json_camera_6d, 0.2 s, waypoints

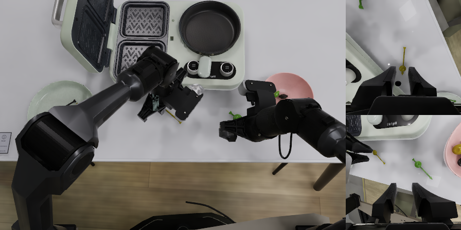R 144 38 805, -33 17 93, 94 4 33, 35. L -16 -29 864, 5 33 94, -66 72 -22, 25. Camera 857, -4 -34 -94
{"right": {"position": [0.144, 0.038, 0.805], "rotation": [-0.019, -0.985, 0.170, 0.944, 0.039, 0.328], "gripper": 0.035}, "left": {"position": [-0.016, -0.029, 0.864], "rotation": [0.751, 0.609, -0.256, -0.659, 0.719, -0.222], "gripper": 0.025}}

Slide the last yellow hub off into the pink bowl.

{"right": {"position": [0.144, 0.038, 0.805], "rotation": [-0.020, -0.985, 0.171, 0.944, 0.037, 0.327], "gripper": 0.037}, "left": {"position": [-0.011, -0.024, 0.868], "rotation": [0.752, 0.608, -0.254, -0.657, 0.721, -0.219], "gripper": 0.026}}
